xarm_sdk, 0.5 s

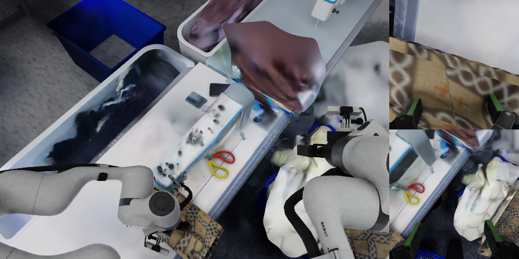R 351 -343 409, 51 1 -86, -3 -100 -2, 86. L 234 94 22, 4 -1 -100, 35 94 0, 86. Camera -1 13 1161, 49 -1 -87, -3 -100 0
right.set_servo_cartesian([351.2, -343.3, 409.0, -178.5, -30.4, -2.3])
right.set_gripper_position(850)
left.set_servo_cartesian([233.8, 93.5, 22.0, -179.9, 2.2, 159.6])
left.set_gripper_position(850)

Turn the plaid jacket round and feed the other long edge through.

left.set_servo_cartesian([206.7, 57.3, 14.7, -180.0, 0.1, 159.2])
